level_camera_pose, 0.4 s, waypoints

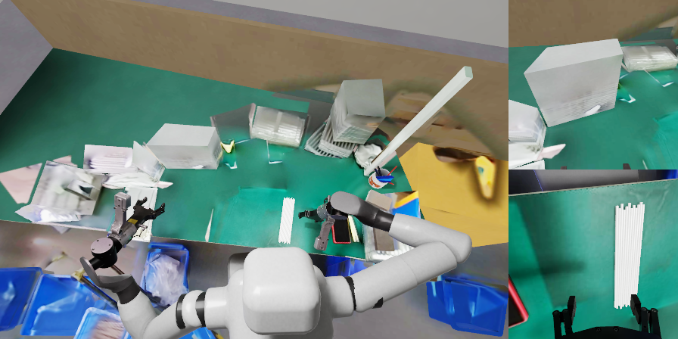R 224 1117 239, -25 97 4, -95 -25 18, 70. L -408 942 261, 25 58 78, 95 0 -31, 71. Camera 1227, -2 92 39, 100 2 0
R556779310475597504405475518070 L398735315525558578595500469071

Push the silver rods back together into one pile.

done
